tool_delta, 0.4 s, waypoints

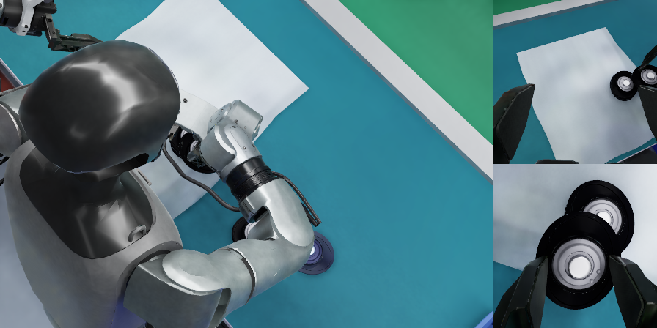R -66 1160 466, -33 93 19, 53 1 85, 44. L -220 992 593, 78 58 22, 31 -5 -95, 82. Camera 1230, 0 94 35, 100 0 0

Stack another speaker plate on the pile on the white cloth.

R517514515500499498485 L500500500
